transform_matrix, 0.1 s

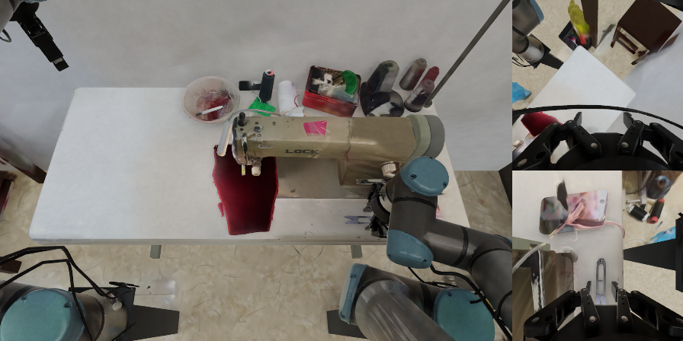R 252 -312 22, 3 0 -100, -100 3 -3, 46. L 520 429 333, 0 0 -100, 77 64 0, 87. Camera 2 5 853, 43 -1 -90, 0 -100 1
right matrix: -0.032 -0.999 0.031 0.252 -0.999 0.032 -0.001 -0.312 -0.001 -0.031 -1.000 0.022; gripper: 0.046
left matrix: -0.635 0.772 -0.003 0.520 0.772 0.635 0.001 0.429 0.002 -0.002 -1.000 0.333; gripper: 0.087

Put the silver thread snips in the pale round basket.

right matrix: -0.035 -0.999 0.033 0.251 -0.999 0.035 0.000 -0.312 -0.001 -0.033 -0.999 0.017; gripper: 0.045
left matrix: -0.635 0.772 -0.003 0.520 0.772 0.635 0.001 0.429 0.003 -0.002 -1.000 0.333; gripper: 0.088
